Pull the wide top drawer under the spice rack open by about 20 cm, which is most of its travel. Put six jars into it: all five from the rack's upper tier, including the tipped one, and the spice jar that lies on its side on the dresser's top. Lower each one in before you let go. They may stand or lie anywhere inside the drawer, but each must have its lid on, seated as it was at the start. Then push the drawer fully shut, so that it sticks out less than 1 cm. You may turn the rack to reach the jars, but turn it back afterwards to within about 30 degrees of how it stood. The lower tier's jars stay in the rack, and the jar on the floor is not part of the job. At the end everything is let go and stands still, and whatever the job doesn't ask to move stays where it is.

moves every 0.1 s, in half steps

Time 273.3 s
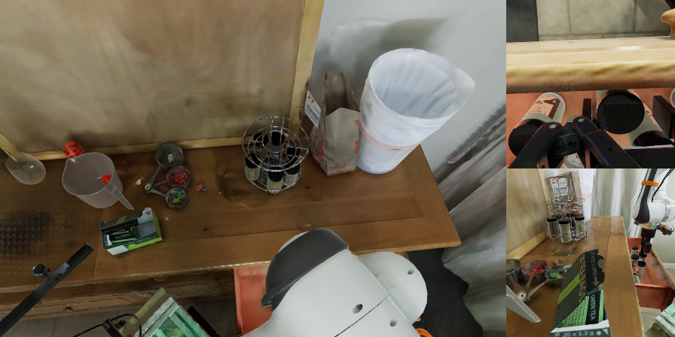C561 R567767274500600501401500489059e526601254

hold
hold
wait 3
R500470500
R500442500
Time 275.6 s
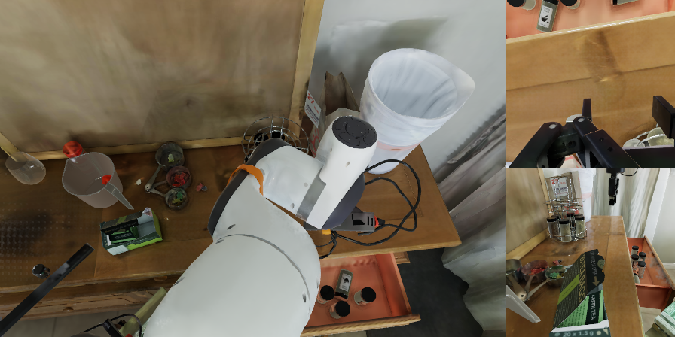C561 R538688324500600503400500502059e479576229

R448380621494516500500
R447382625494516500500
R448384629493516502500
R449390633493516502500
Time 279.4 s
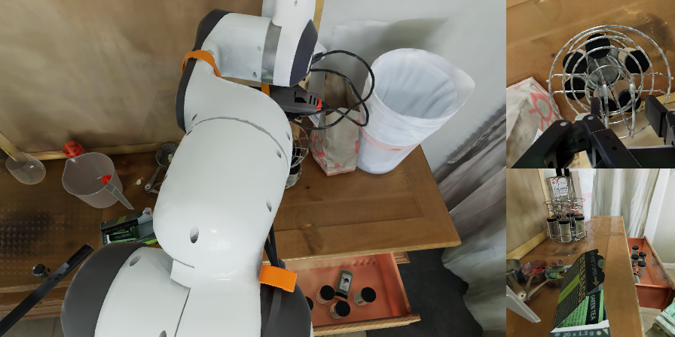C561 R514661367499600497401500516046e486583254

R506508508506494500488
R506506508506494500500
R504506507506496500500
R505506504
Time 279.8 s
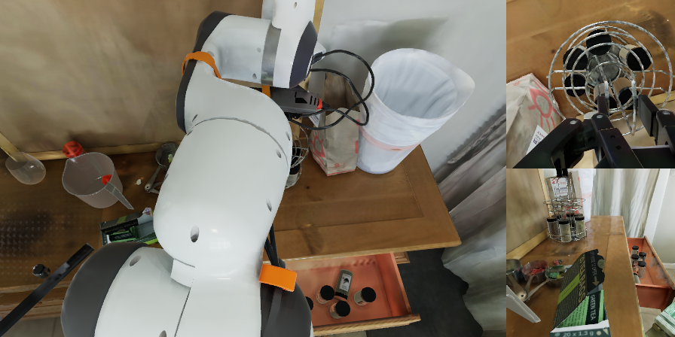C561 R514662368500600499401500514033e486583254

R504504499
hold
R501498496
R499496498
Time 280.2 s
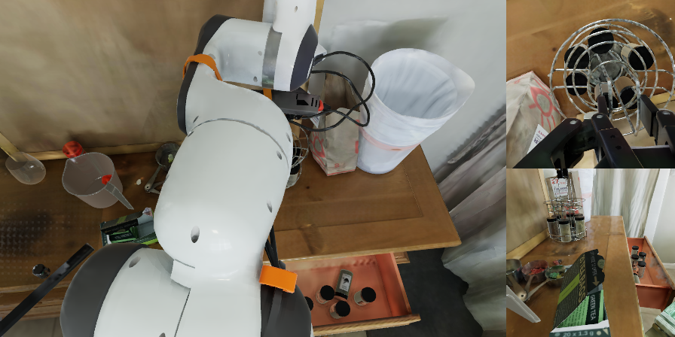C561 R515663368500600500401500514033e486582253

R498496499
hold
hold
hold
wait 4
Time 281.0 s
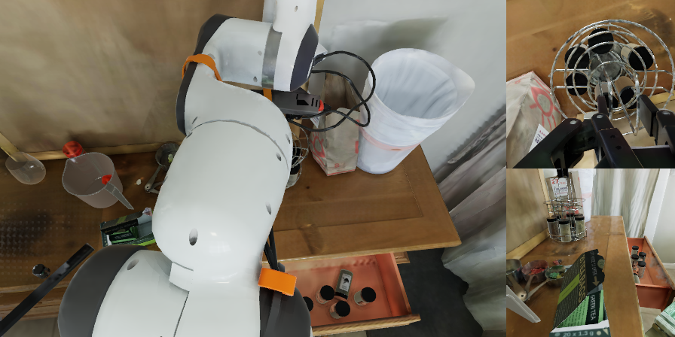C561 R515662368500600500401500514033e486582253

R498502501500476500500
R498502501500452500500
R498502501500436500500
R499500502500428500500
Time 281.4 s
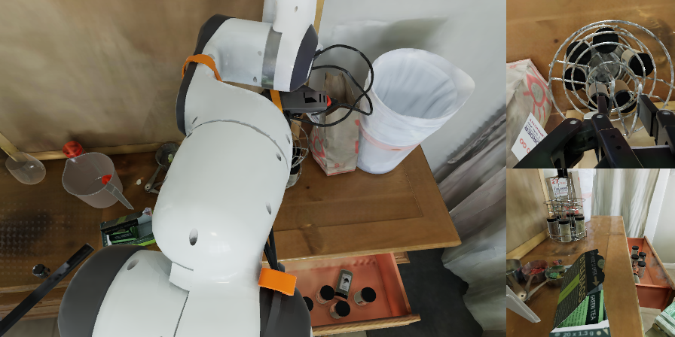C561 R515662368500600500400500491034e486582253

R499500502500424500500
R498500501500422500500
R498500501501444498500
R496500501501468498500
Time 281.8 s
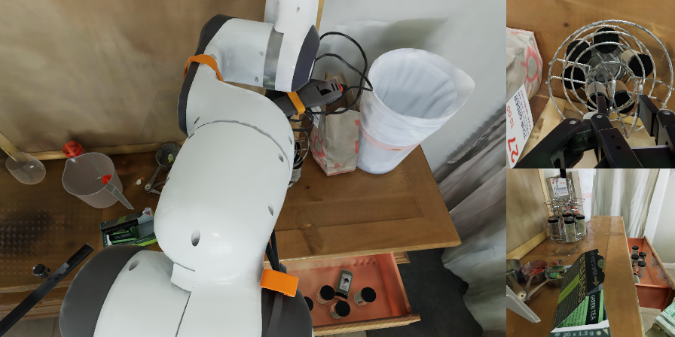C561 R516662368499600500409499459034e486582253

R496500501501484498500
R494500500501492498500
R494500500501496498521
R494500500501498498521
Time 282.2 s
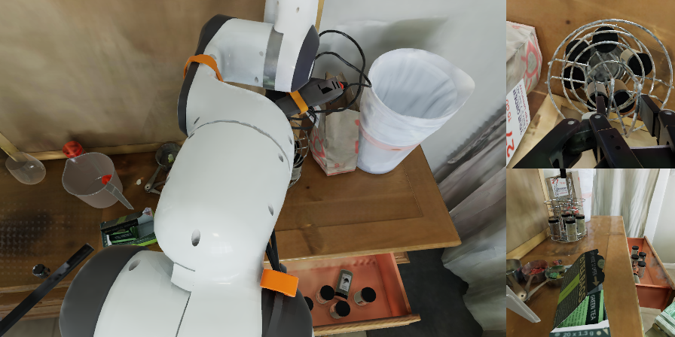C561 R515662368499600500411499455041e486582253

R496500501501498498519
R502498501501500498509
R507498498
R509498498
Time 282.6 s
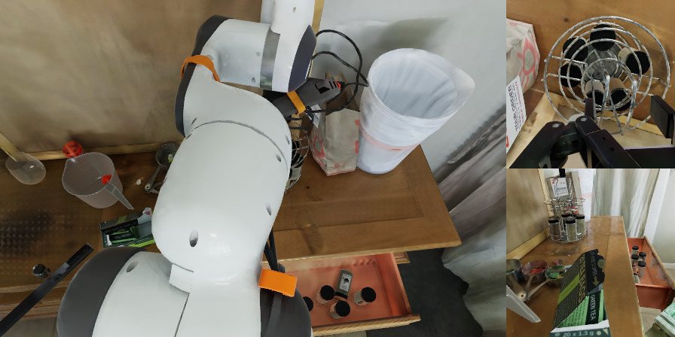C561 R514662368499600500411499455055e486582253

R507498498
R504500499
hold
hold
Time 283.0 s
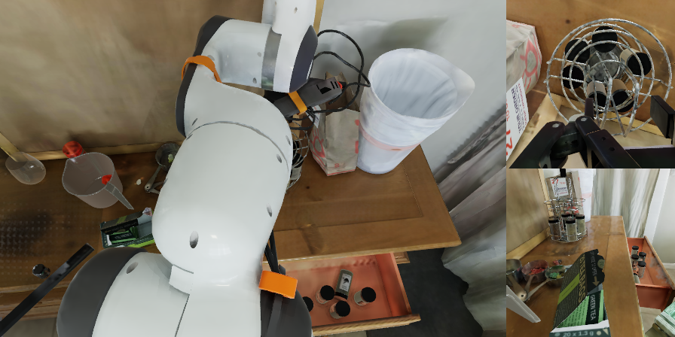C561 R515662368500600500411500455055e486582252

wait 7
R500468500
R500436500
R519426468503504505500
R539428434505508512500
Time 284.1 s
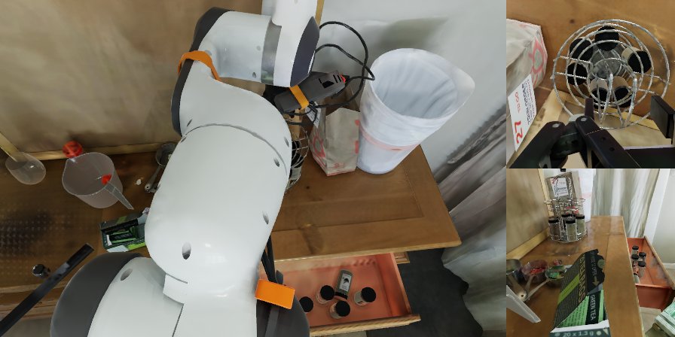C561 R517656367501600502410502456055e485581250

R559484396507512519500
R569540369510512524500
R573584354514512526500
R569606353516514525500
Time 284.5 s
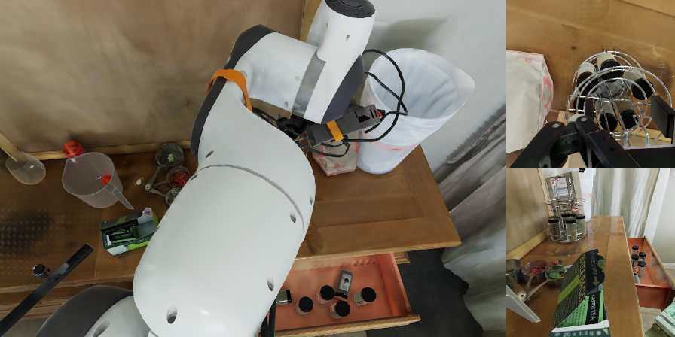C561 R529660350492599506408495462055e483578239

R562610355518514526500
R557606358520514524500
R554602363520514524500
R553600365523516523500
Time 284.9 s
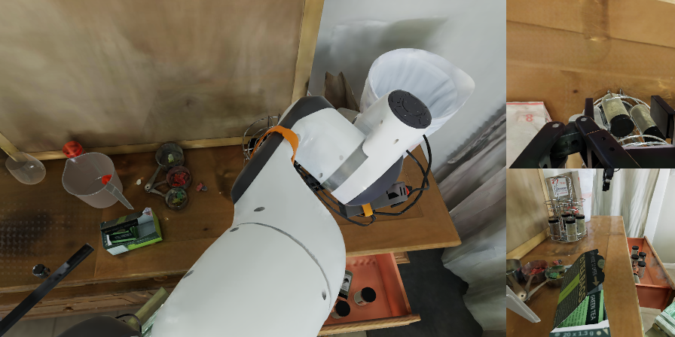C561 R541678328482597514406487469055e482576230

R550600371523516523500
R547600372523516523500
R544600375523514521500
R544602377523514521500
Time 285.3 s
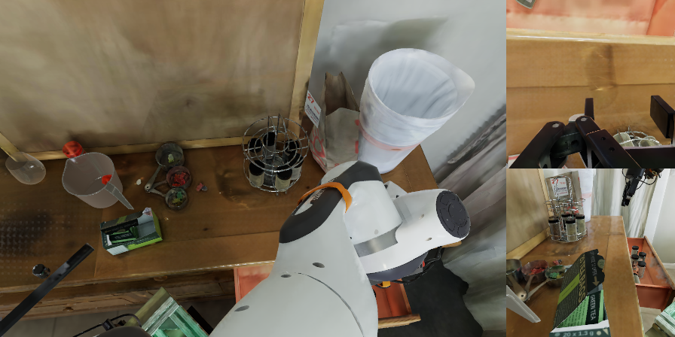C561 R549695306473593524405479476055e483576227

R543604379523516521500
R545610382521516520500
R546616384521516520500
R546620384519516520500
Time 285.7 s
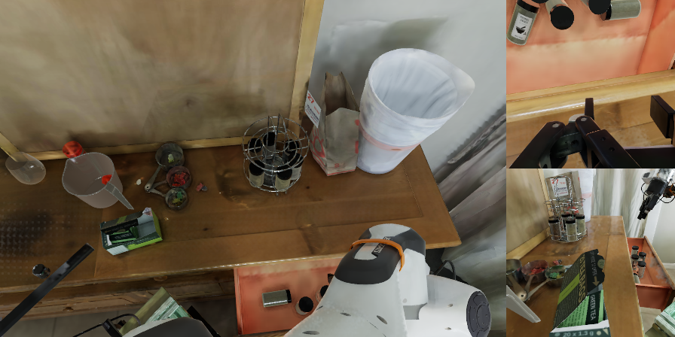C561 R554711285466587535406471481055e491578228

R546624384519516520500
R545626382519516522500
R541628381519514522500
R542626383521514522500
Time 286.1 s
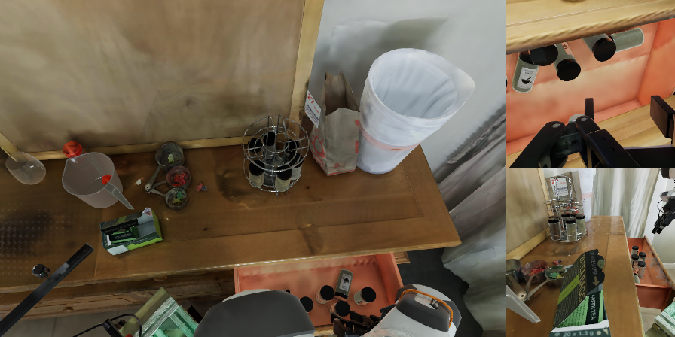C561 R556730265461581545408463487055e507583233

R548628385521514522500
R550630385523514523500
R539640403521512520500
R527650422520512518500
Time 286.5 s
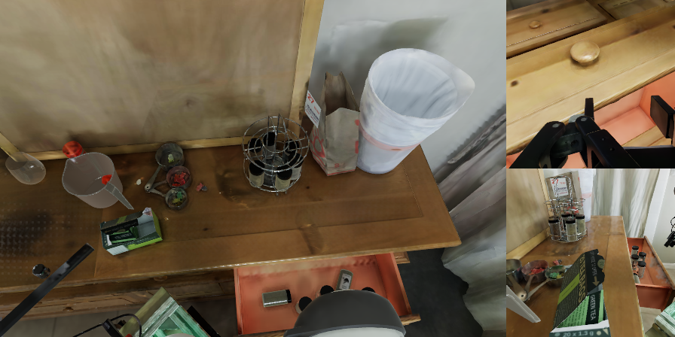C561 R558745248457574553411455491055e526594235

R505652466517508513500
R488648507514504510500
R481626538513502506500
R482604549508500502500
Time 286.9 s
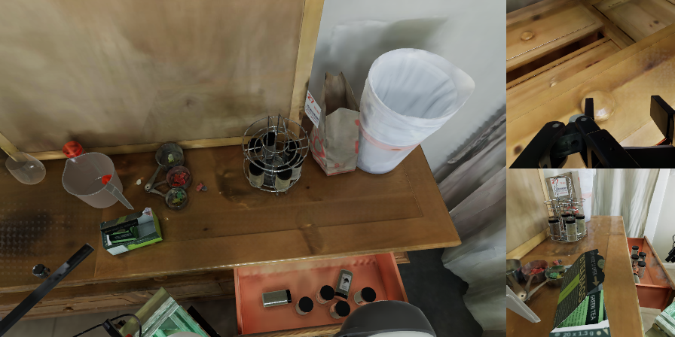C561 R553765243454567558414449492055e542611234

R500570537505500497500
R516540523505502495500
R528518510504502493500
R534510505504504493500
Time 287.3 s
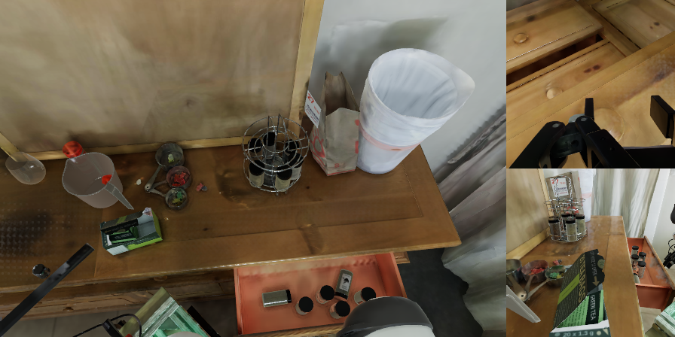C561 R549773247452566558416447490055e546617236

R532508505504504493500
R528508503504504495500
R520508501504502495500
R512508501
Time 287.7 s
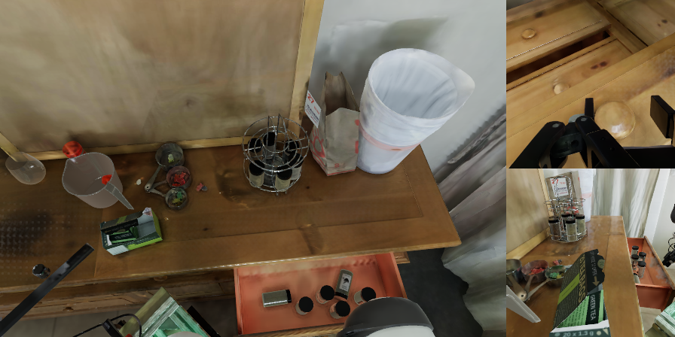C561 R553773247455567559414450491055e546617236

R504506499
hold
hold
hold
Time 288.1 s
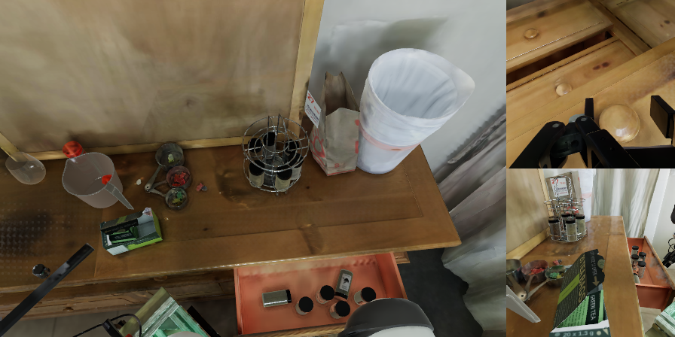C561 R553774247455567559414451491055e546619236

R499496502
R499496502
R499496502
R499496502
R499496502
R499496502
hold
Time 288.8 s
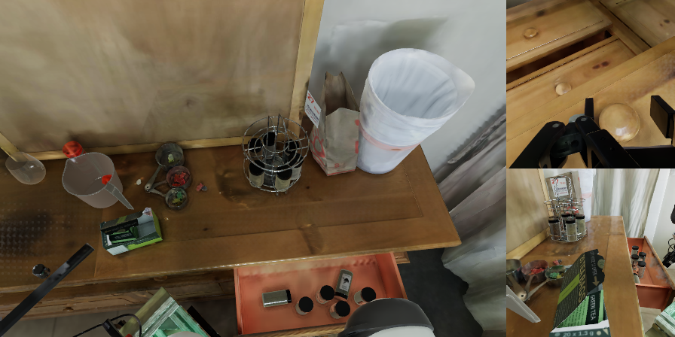C561 R553774247455567560414450491055e546619236

hold
R497496518
R497496534
R495496550
R491496562
R488496574
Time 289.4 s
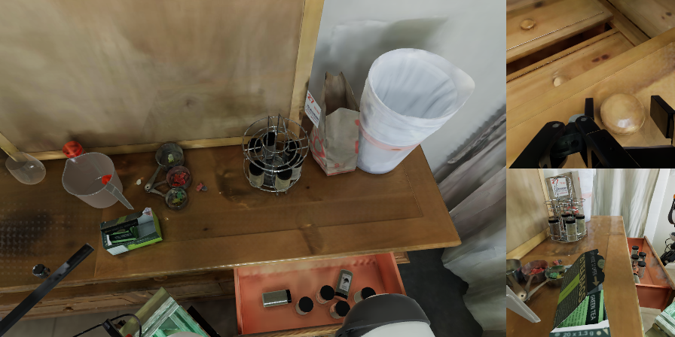C561 R553774254455565561414451489055e546619238

R488496582
R486498598493502502500
R483496618493502502500
R480494635494502500500
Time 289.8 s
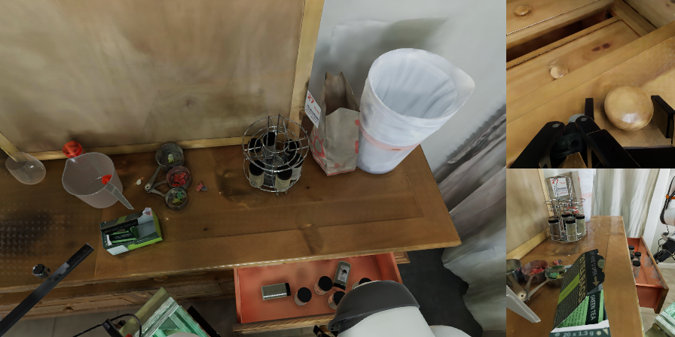C561 R552775266455565562414450489055e545619243

R477492645494500500500
R477492645494500500500
R476492643494500500500
R478492635494500500500
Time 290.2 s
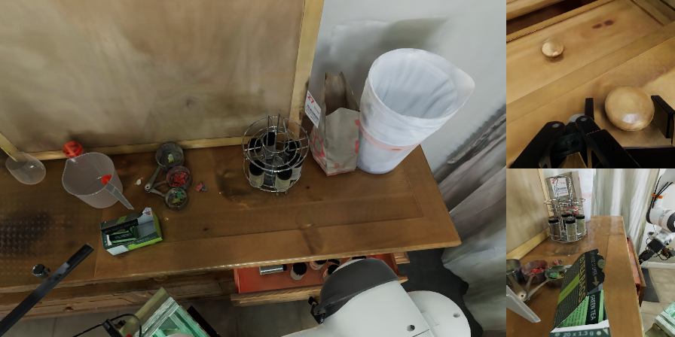C561 R550775286455565561414450489055e542618250

R478492627494500500500
R482492605494500500500
R484494589
R487496569
